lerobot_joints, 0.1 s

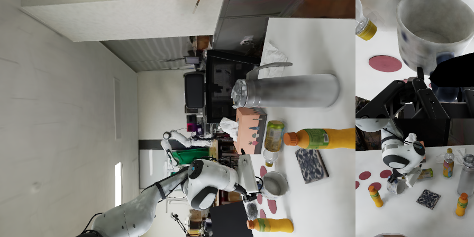R joints -5 33 3 -124 76 142 -142, 551 74 105, 20 59 -78, -94 33 1, 34. Camera 102 -614 386, 81 58 7, 5 6 -100
{"j1.pos": -4.7, "j2.pos": 33.3, "j3.pos": 3.0, "j4.pos": -123.9, "j5.pos": 76.1, "j6.pos": 142.5, "j7.pos": -141.7, "grip.pos": 40}

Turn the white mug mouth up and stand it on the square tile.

{"j1.pos": -4.4, "j2.pos": 32.6, "j3.pos": 2.9, "j4.pos": -124.5, "j5.pos": 75.8, "j6.pos": 142.8, "j7.pos": -141.4, "grip.pos": 40}
